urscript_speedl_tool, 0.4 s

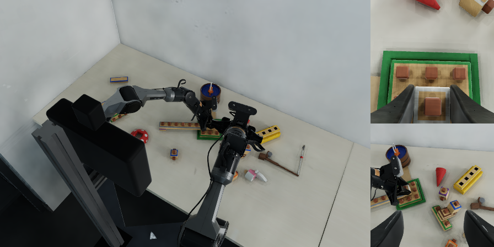R 167 804 607, 20 63 75, 93 12 -35, 58. L 114 1125 866, 53 85 -3, -5 0 -100, 31. Camera 1176, -1 79 61, 100 1 0

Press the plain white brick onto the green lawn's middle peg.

speedl(in_tool([0.000, 0.000, 0.000, 0.00, 0.00, 0.00]), a=5) # right
rq_move(104) # right
speedl(in_tool([-0.012, 0.000, 0.009, 0.01, 0.02, 0.02]), a=5) # left
rq_move(255) # left
